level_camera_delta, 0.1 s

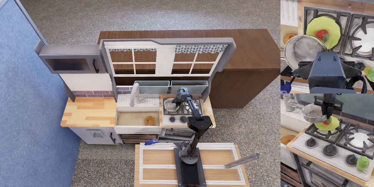R 221 962 520, -7 100 -4, 99 8 12, 7. Camera 1057, -3 84 54, 100 3 0

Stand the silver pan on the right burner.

R541496505501508500493
